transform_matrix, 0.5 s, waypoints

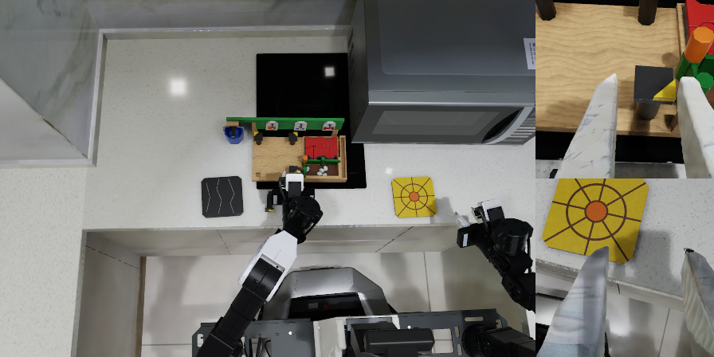R 302 -266 165, 76 16 -63, 20 -98 0, 40. L 436 145 82, 92 -4 -40, -4 -100 1, 31. Camera 59 219 1336, 28 -1 -96, -3 -100 0
right matrix: 0.617 0.200 0.761 0.302 0.125 -0.980 0.157 -0.266 0.777 -0.002 -0.630 0.165; gripper: 0.040
left matrix: 0.397 -0.036 0.917 0.436 -0.002 -0.999 -0.038 0.145 0.918 0.013 -0.397 0.082; gripper: 0.031

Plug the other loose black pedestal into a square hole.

right matrix: 0.617 0.200 0.761 0.302 0.125 -0.980 0.157 -0.266 0.777 -0.002 -0.629 0.166; gripper: 0.041
left matrix: 0.425 -0.272 0.863 0.420 -0.476 -0.879 -0.042 0.154 0.770 -0.393 -0.503 0.077; gripper: 0.069
